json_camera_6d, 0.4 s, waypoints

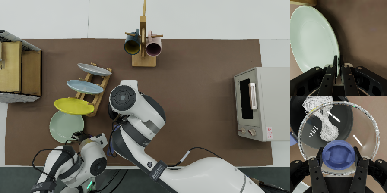R -60 50 706, -1 13 99, 69 -71 11, 58. L -372 214 830, -56 -17 81, 72 39 58, 7. Camera 879, 0 -11 -99
{"right": {"position": [-0.060, 0.050, 0.706], "rotation": [-0.720, -0.689, 0.083, 0.694, -0.712, 0.107], "gripper": 0.058}, "left": {"position": [-0.372, 0.214, 0.830], "rotation": [0.419, -0.903, 0.097, 0.716, 0.394, 0.576], "gripper": 0.007}}

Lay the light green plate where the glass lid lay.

{"right": {"position": [-0.117, 0.056, 0.721], "rotation": [-0.815, -0.574, 0.070, 0.579, -0.811, 0.087], "gripper": 0.018}, "left": {"position": [-0.372, 0.213, 0.830], "rotation": [0.417, -0.904, 0.097, 0.716, 0.393, 0.577], "gripper": 0.000}}
